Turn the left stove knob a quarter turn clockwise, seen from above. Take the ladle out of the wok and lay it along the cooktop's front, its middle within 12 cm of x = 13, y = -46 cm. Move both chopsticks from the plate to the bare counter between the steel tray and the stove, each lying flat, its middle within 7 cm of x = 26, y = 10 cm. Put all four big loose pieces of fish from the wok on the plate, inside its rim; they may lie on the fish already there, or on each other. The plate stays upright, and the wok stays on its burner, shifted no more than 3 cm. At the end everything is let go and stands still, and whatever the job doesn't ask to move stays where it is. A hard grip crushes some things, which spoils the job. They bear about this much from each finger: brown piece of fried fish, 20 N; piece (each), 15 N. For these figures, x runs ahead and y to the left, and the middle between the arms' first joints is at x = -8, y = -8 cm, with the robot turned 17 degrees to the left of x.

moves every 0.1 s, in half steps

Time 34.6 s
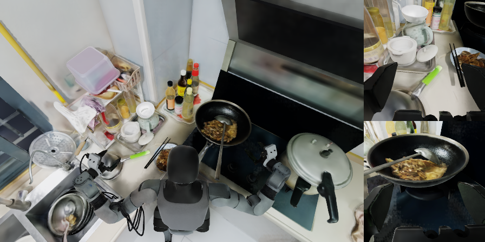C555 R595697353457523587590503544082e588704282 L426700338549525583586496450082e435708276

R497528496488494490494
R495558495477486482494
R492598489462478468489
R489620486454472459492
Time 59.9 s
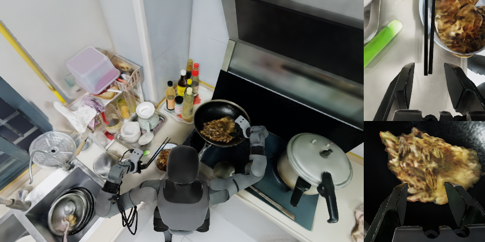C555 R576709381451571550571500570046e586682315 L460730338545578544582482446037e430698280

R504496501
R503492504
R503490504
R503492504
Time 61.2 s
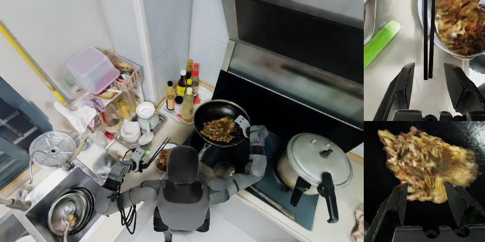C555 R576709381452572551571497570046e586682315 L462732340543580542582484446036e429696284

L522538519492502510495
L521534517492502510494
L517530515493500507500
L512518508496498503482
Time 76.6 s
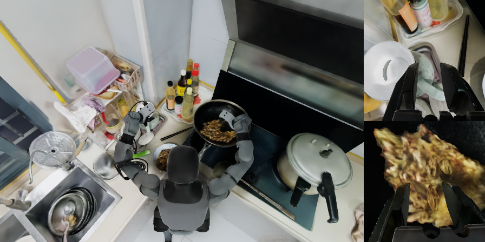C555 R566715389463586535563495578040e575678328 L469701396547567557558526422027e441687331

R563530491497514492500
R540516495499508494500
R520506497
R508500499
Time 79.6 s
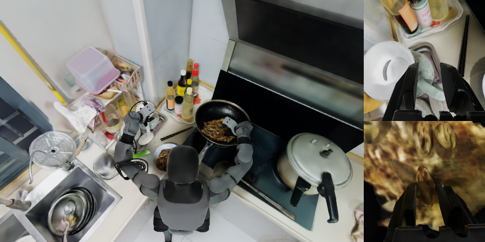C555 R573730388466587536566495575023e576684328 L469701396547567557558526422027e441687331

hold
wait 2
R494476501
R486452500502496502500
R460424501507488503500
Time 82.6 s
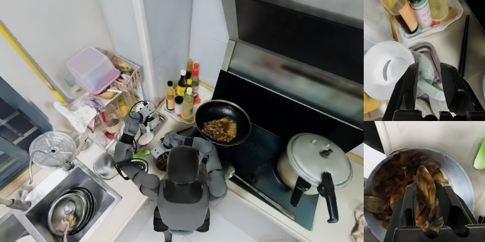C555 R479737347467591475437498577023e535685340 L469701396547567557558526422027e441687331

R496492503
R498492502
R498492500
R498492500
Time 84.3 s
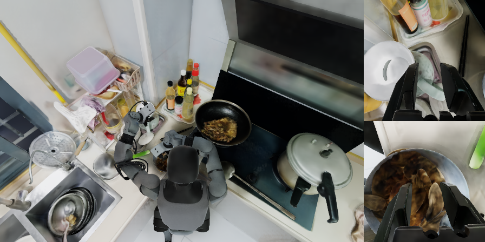C555 R479734349466591477438497578034e537683340 L469701396547567557558526422027e441687331

R528424521488528512500
R544414529479544522500
R558412543477560530500
R562420544475566533500
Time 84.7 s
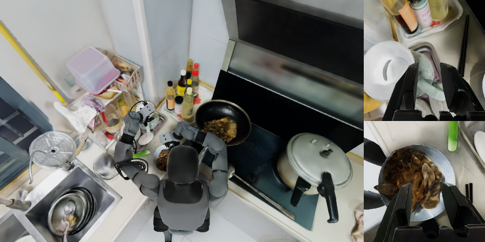C555 R488719357448583481464499593034e548678340 L469701396547567557558526422027e441687331

R565430549480570534500
R568436553482572536500
R571442559487574533505
R572446563491574532505
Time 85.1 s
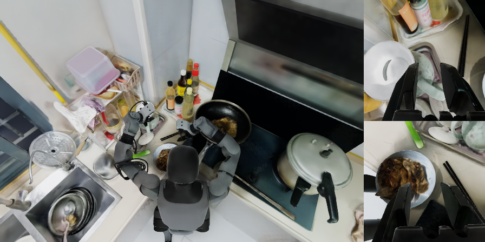C555 R501708369429570504510505599037e563678336 L469701396547567557558526422027e441687331

R574452566494576525505
R579456571496578521500
R586464574494580513500
R593472579493582509500
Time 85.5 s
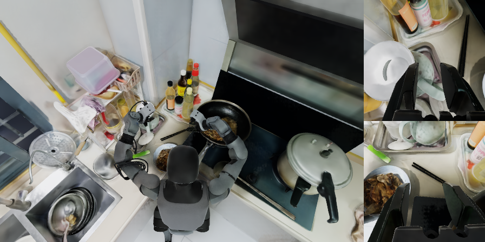C555 R516700384431562537554509584041e570678333 L469701396547567557558526422027e441687331

R601488576490584502505e498504502
R608500572485584496505e487500508
R615518565481582493505
R621534556478582490500
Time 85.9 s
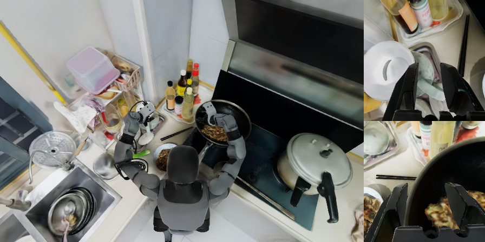C555 R536701398459568561588512546046e568678334 L469701396547567557558526422027e441687331

R623552541475578486500
R623562527475574486500
R612566515477566486500
R600566505479556485500
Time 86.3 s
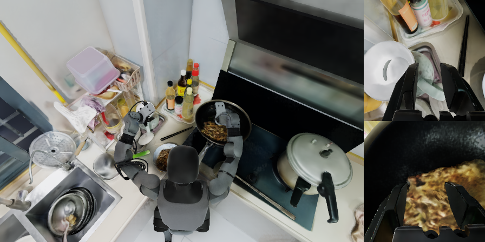C555 R556711403491578562600508504047e565678336 L469701396547567557558526422027e441687331

R581558500483544487500
R570552496486536488500
R544532496492522491500
R522516498497510494500
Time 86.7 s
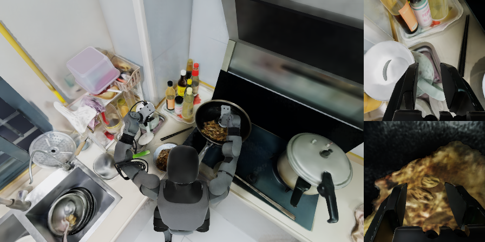C555 R567718403506583556599504484047e564679336 L469701396547567557558526422027e441687331

R508506499
R504502499
hold
hold
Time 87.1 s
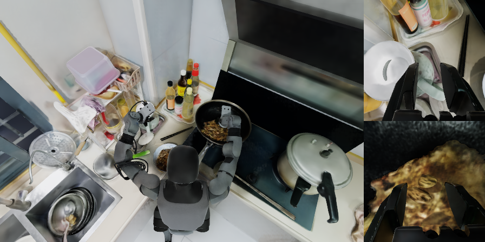C555 R567719403507582556598503483047e564680336 L469701396547567557558526422027e441687331

hold
hold
hold
hold
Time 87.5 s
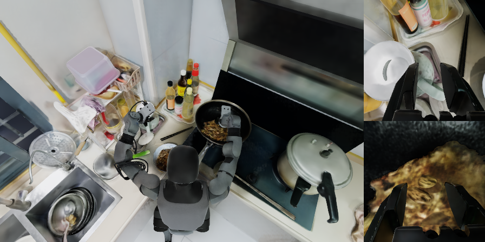C555 R567718403508582556599502484047e564680336 L469701396547567557558526422027e441687331

R503516506500498498500
R506530511
R509542515
R511548514499500496500
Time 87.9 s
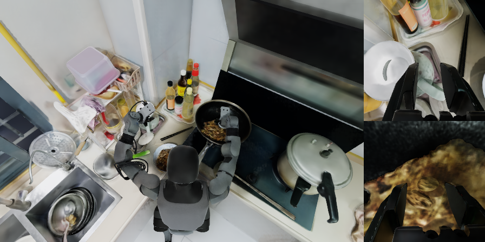C555 R567724404507582556599502485047e563682337 L469701396547567557558526422027e441687331

R508542511
R510536508
R507520505502500498495
R503508504502500498495
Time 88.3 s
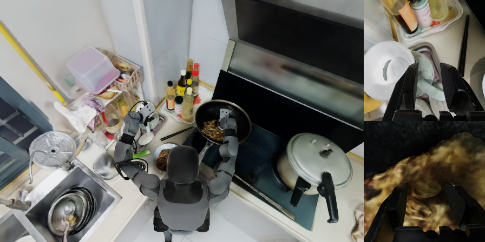C555 R568729405507582556599501485045e562684338 L469701396547567557558526422027e441687331

R502500502502500498494
R502500502500502498494
R502500502500500500494
R504500499500502500494
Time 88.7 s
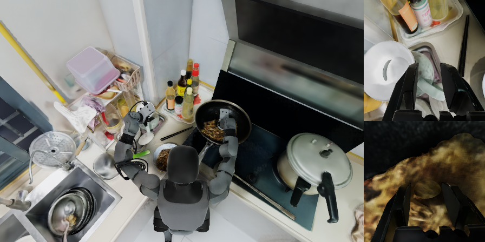C555 R568729405507582556599501485036e561684338 L469701396547567557558526422027e441687331

R502500500500500498494
R500498500500500500494
R498500500500500500494
R498500500500500500494
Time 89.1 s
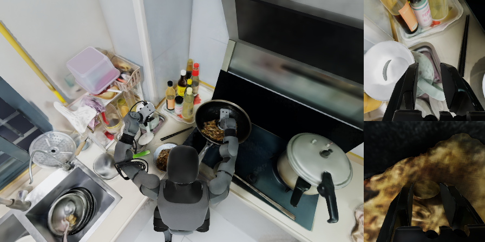C555 R569729405508582556599501485031e562684338 L469701396547567557558526422027e441687331

R498500500500500500494
R500500500500500500495
R498500500500500500507
hold
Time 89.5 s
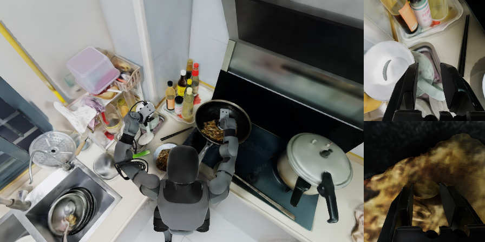C555 R569729405508582556599500485030e562684338 L469701396547567557558526422027e441687331

hold
hold
hold
R494474501502496500500
R488448500502492500500
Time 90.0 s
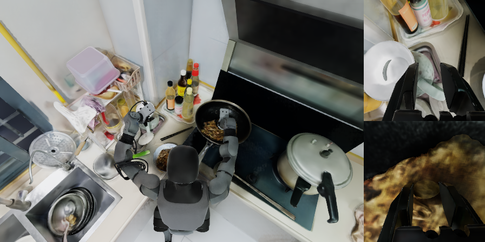C555 R568727406508582557599501486030e562683338 L469701396547567557558526422027e441687331

R462418501507476495500
R443408498510464488500
R410406493518446485500
R383406492520432486500
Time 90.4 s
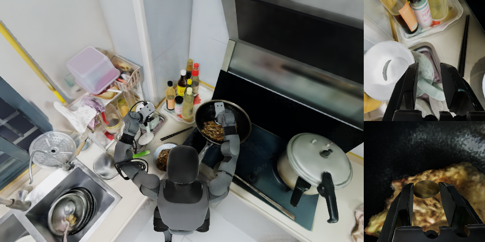C555 R556711406498577564599495509030e562678337 L469701396547567557558526422027e441687331

R363420481520422488500
R359436472516418489500
R362466453508420486500
R364484441502422486500
